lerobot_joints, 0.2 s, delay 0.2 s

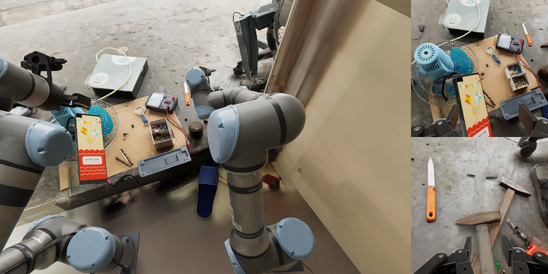R joints 104 -60 97 -153 -107 11, 692 -78 119, 47 -19 -86, -7 -98 18, 48. L joints 71 -127 113 -104 -82 -16, 376 361 422, 48 0 -88, -1 -100 0, 87. Camera -112 -30 938, 57 -3 -82, -5 -100 0
{"right_j1.pos": 103.9, "right_j2.pos": -59.9, "right_j3.pos": 97.3, "right_j4.pos": -152.9, "right_j5.pos": -107.2, "right_j6.pos": 10.9, "right_grip.pos": 55, "left_j1.pos": 71.4, "left_j2.pos": -126.6, "left_j3.pos": 112.7, "left_j4.pos": -103.5, "left_j5.pos": -81.5, "left_j6.pos": -16.2, "left_grip.pos": 100}

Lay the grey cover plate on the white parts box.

{"right_j1.pos": 104.7, "right_j2.pos": -64.4, "right_j3.pos": 95.1, "right_j4.pos": -144.2, "right_j5.pos": -106.6, "right_j6.pos": 18.2, "right_grip.pos": 41, "left_j1.pos": 71.4, "left_j2.pos": -126.6, "left_j3.pos": 112.7, "left_j4.pos": -103.5, "left_j5.pos": -81.5, "left_j6.pos": -16.2, "left_grip.pos": 100}
